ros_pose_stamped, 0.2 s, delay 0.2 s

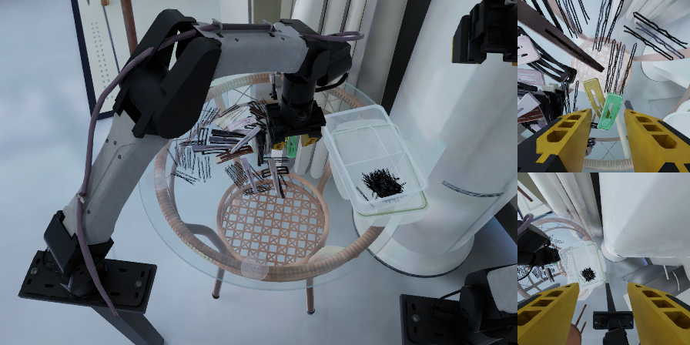R 275 -255 308, 46 -2 -89, 2 -100 3, 60. L 323 -2 15, 0 1 -100, 30 -95 -1, 41. Camera -199 1 695, 54 7 -84, 12 -99 0
right_pose: {position: {x: 0.2751, y: -0.2551, z: 0.3084}, orientation: {x: 0.972, y: 0.011, z: 0.235, w: 0.012}}
right_gripper: {position: 0.0600}
left_pose: {position: {x: 0.3232, y: -0.0025, z: 0.0150}, orientation: {x: -0.988, y: -0.152, z: 0.000, w: 0.006}}
left_gripper: {position: 0.0411}

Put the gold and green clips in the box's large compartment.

right_pose: {position: {x: 0.2752, y: -0.2551, z: 0.3084}, orientation: {x: 0.972, y: 0.011, z: 0.235, w: 0.011}}
right_gripper: {position: 0.0601}
left_pose: {position: {x: 0.3202, y: 0.0004, z: 0.0063}, orientation: {x: -0.989, y: -0.150, z: 0.007, w: 0.013}}
left_gripper: {position: 0.0406}
